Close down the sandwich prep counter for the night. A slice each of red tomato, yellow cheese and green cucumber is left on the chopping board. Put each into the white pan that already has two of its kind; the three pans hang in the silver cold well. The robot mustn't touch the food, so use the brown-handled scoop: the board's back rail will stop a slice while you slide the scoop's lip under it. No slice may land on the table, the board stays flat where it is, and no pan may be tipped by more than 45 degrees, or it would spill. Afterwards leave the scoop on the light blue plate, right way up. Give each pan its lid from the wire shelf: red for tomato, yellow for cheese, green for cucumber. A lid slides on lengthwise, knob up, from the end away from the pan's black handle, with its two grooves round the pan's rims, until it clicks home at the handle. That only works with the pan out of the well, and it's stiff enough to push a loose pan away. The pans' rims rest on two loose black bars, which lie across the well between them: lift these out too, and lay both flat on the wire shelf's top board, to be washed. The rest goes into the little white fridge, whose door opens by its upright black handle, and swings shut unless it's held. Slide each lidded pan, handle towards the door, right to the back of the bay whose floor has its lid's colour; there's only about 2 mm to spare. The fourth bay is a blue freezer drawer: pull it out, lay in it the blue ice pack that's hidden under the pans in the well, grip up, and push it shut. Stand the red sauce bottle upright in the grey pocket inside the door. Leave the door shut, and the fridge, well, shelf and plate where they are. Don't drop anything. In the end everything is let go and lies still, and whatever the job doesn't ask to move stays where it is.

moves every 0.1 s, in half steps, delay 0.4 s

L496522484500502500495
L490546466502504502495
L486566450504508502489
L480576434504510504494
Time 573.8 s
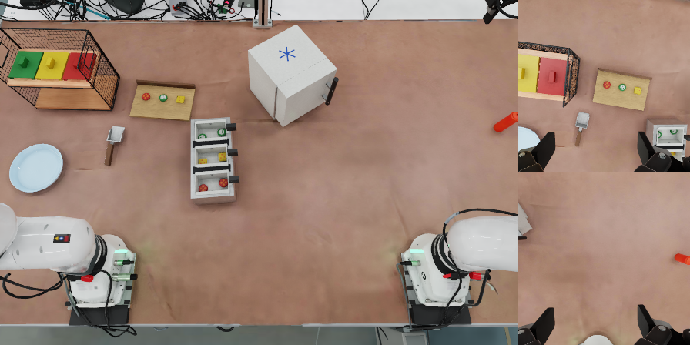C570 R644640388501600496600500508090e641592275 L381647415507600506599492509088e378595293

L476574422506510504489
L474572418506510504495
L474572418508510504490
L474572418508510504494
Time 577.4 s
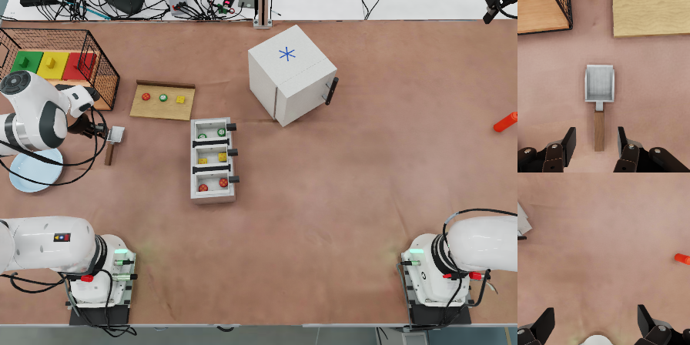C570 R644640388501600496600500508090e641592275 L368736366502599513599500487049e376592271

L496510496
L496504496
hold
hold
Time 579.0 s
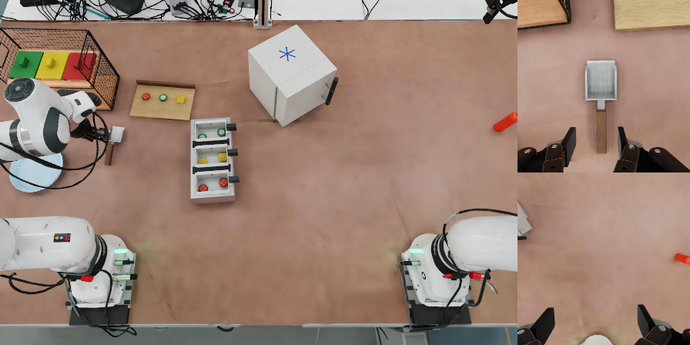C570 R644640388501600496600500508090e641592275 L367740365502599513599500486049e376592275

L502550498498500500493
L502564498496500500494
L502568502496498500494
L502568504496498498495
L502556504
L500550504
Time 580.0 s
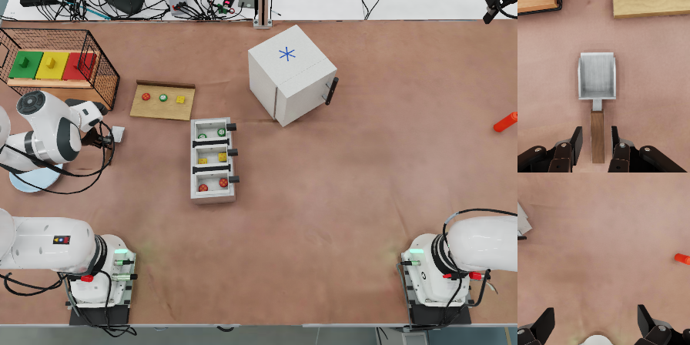C570 R644640388501600496600500508090e641592275 L368750363502599514599500485035e376594287

L506534512
L506534512
L504536510
L500532510
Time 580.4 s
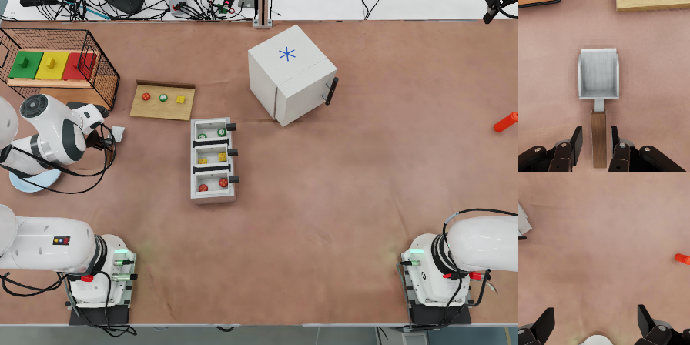C570 R644640388501600496600500508090e641592275 L367753363502599514599500485035e376595292

L498526508
L500522508
L500518508
L502516508
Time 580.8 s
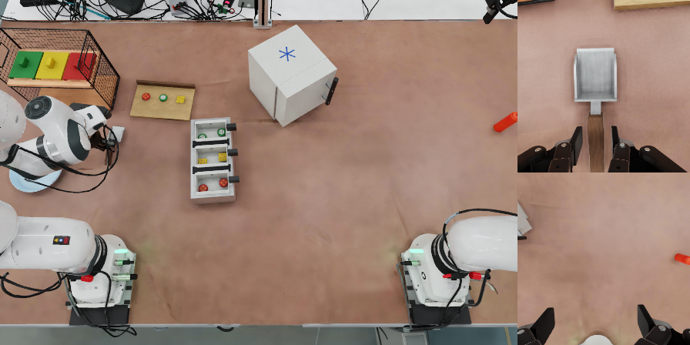C570 R644640388501600496600500508090e641592275 L368756363502599514599501485035e377596295

L502516508
L502516508
L500512506
L500508504
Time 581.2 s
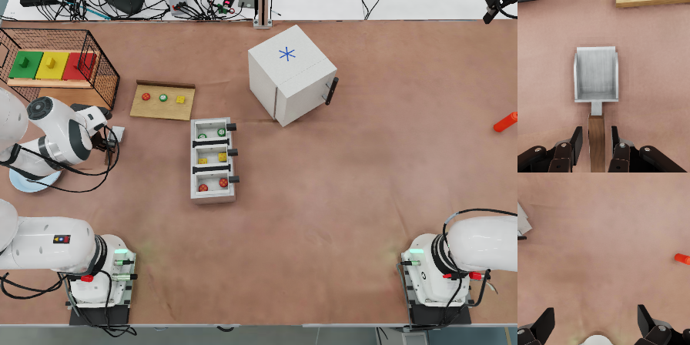C570 R643640388501600496600500508090e641592275 L368757363502599514599501485035e377596297

hold
hold
L500496498
L500494498
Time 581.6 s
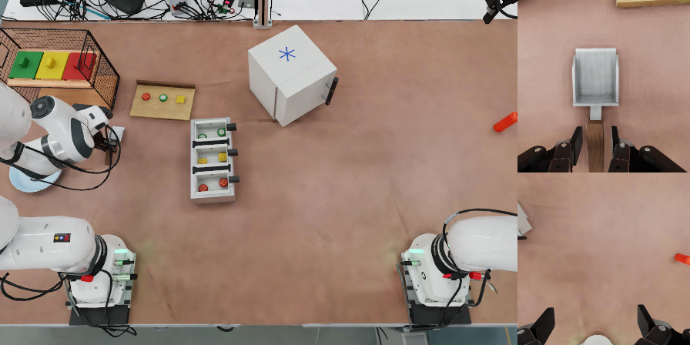C570 R643640388501600496600500508090e641592275 L368759364502599513599500486035e377597299

L500494498
L500494498
L500494498
L500494498
L500494498
L500496498
L500496498500500500464
L500496496500500500464
L500496496500500500467
L500498494500500500481
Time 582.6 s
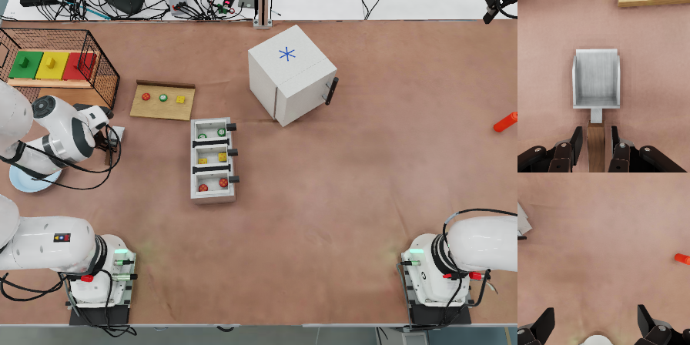C570 R643640388501600496600500508090e641592275 L368759365502599513599500486035e377598301

L500498494500500500481
L500498496500500500481
L500498498
hold
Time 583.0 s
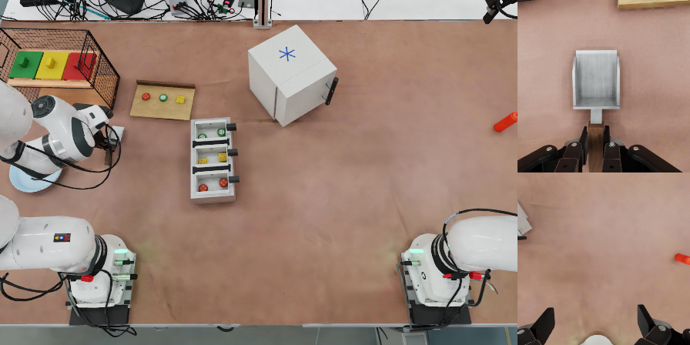C570 R643640388501600496600500508090e641592275 L368759365502599513599500486018e377598300

hold
hold
L500476500
L500448500
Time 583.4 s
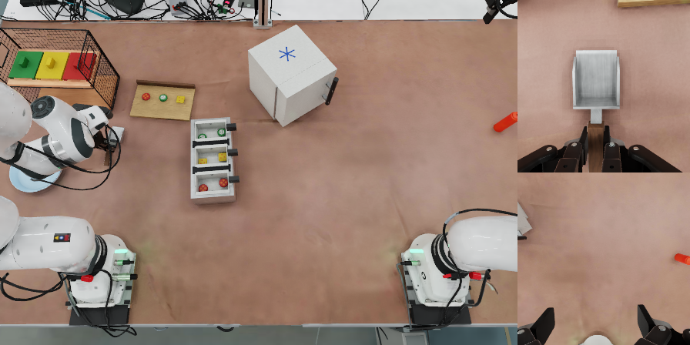C570 R643640388501600496600500508090e641592275 L368759364502599513599500486018e377597300

L510428506494500500490
L520414512492498500490
L536424528484496502490
L544440546478496504490
L550460564472496506490
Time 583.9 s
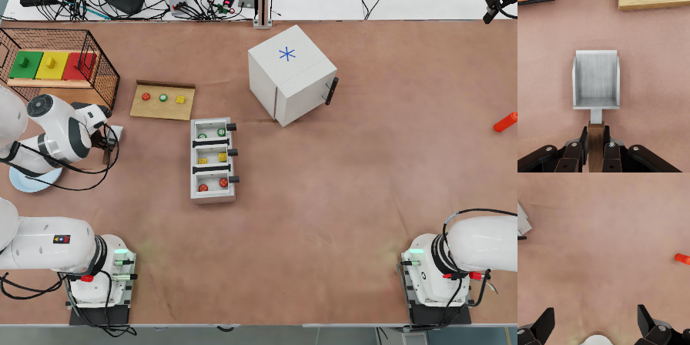C570 R643640388501600496600500508090e641592275 L367756365501599513599500485018e376596296

L554478576468496506490
L556490580466496508490
L552502584464496510490
L552510586464496510490
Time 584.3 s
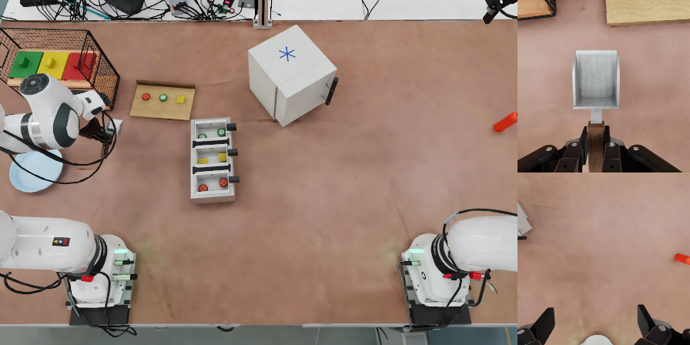C570 R643640388501600496600500508090e641592275 L372744367502600505599499486018e376593285

L550514588464496510490
L534520570472496510490
L530534566476496508490
L526544558480496508490
